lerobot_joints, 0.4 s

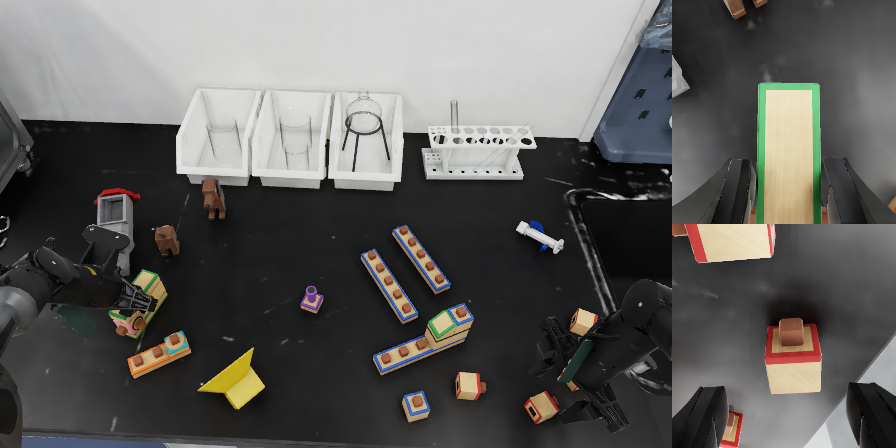R joints -8 102 -62 17 66 52, 289 -282 62, -9 27 -96, -92 -39 -3, 55. L joints 20 108 -70 -26 39 55, 417 386 69, 45 -15 -88, -30 -95 1, 31. Camera -1 24 766, 65 3 -76, 5 -100 0
{"right_j1.pos": -8.1, "right_j2.pos": 102.5, "right_j3.pos": -62.4, "right_j4.pos": 16.5, "right_j5.pos": 66.2, "right_j6.pos": 52.0, "right_grip.pos": 56, "left_j1.pos": 19.9, "left_j2.pos": 108.3, "left_j3.pos": -70.0, "left_j4.pos": -26.5, "left_j5.pos": 39.4, "left_j6.pos": 55.0, "left_grip.pos": 32}

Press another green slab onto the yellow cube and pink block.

{"right_j1.pos": -8.1, "right_j2.pos": 102.5, "right_j3.pos": -62.4, "right_j4.pos": 16.5, "right_j5.pos": 66.2, "right_j6.pos": 52.0, "right_grip.pos": 57, "left_j1.pos": 19.7, "left_j2.pos": 107.1, "left_j3.pos": -69.1, "left_j4.pos": -25.8, "left_j5.pos": 39.1, "left_j6.pos": 52.8, "left_grip.pos": 0}
